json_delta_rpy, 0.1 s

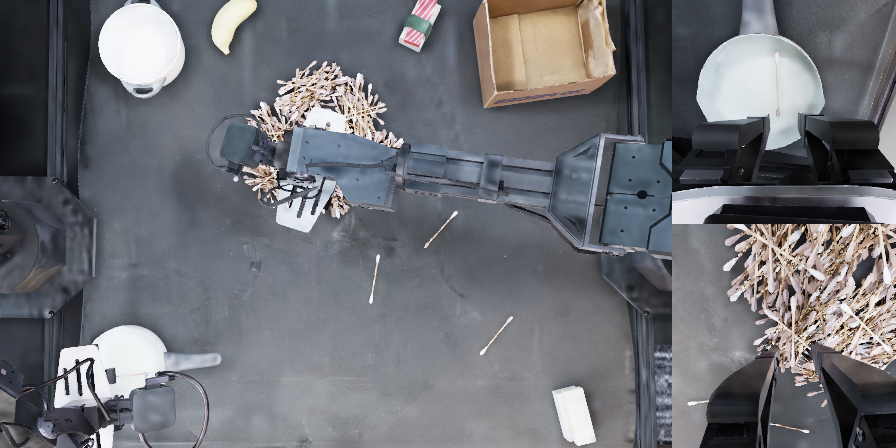R 88 35 56, 0 -1 -100, 95 -31 1, 22. L -195 321 66, 0 0 -100, -99 -12 0, 23. Camera -9 7 858, 5 1 -100, 0 -100 -1

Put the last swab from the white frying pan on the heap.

{"right": {"position": {"x": -10.9, "y": -14.5, "z": 1.7}, "rotation": {"roll": -0.1, "pitch": 0.0, "yaw": 3.6}, "grip": 0.36}, "left": {"position": {"x": 0.0, "y": -0.1, "z": -8.3}}}
